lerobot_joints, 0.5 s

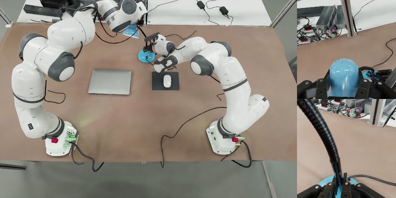R joints 36 54 -1 -94 -5 198 8, 676 -27 58, 60 45 -66, 56 -83 -5, 12. L joints -60 28 23 -88 24 141 -44, 653 56 319, 62 -1 -78, -19 -97 -14, 52. Camera -296 -20 1136, 43 -2 -90, -1 -100 2
{"right_j1.pos": 36.4, "right_j2.pos": 54.2, "right_j3.pos": -1.0, "right_j4.pos": -94.4, "right_j5.pos": -5.1, "right_j6.pos": 197.6, "right_j7.pos": 7.7, "right_grip.pos": 14, "left_j1.pos": -59.9, "left_j2.pos": 27.9, "left_j3.pos": 22.9, "left_j4.pos": -88.3, "left_j5.pos": 23.9, "left_j6.pos": 141.5, "left_j7.pos": -44.2, "left_grip.pos": 60}

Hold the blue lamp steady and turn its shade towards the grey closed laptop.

{"right_j1.pos": 36.5, "right_j2.pos": 54.2, "right_j3.pos": -1.1, "right_j4.pos": -94.4, "right_j5.pos": -5.1, "right_j6.pos": 197.6, "right_j7.pos": 7.7, "right_grip.pos": 40, "left_j1.pos": -59.9, "left_j2.pos": 28.0, "left_j3.pos": 22.9, "left_j4.pos": -88.2, "left_j5.pos": 23.9, "left_j6.pos": 141.5, "left_j7.pos": -43.7, "left_grip.pos": 85}
